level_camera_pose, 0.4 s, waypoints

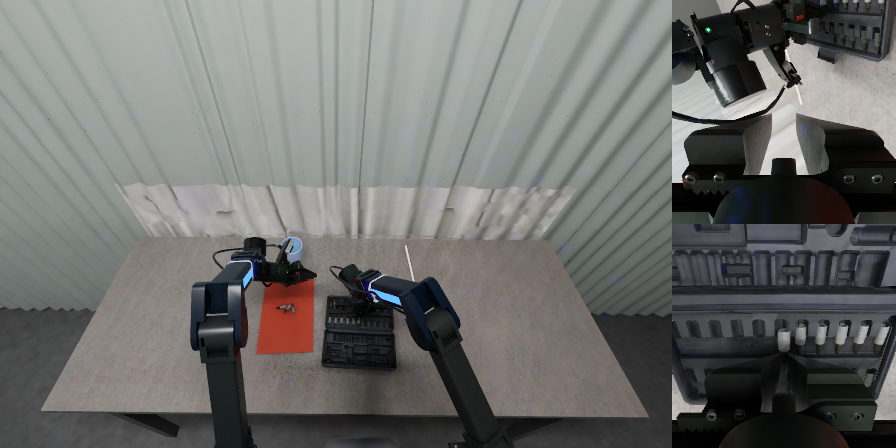R 79 982 474, 0 99 13, -100 -1 6, 7. L -72 804 509, 86 47 20, -51 82 27, 22. Camera 1016, 0 74 67, 100 0 0
R520746369500599513400499506007 L482701377586547520449582527022

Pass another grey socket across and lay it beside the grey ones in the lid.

R520745368502599512400501507000 L482701377586546520450582528023
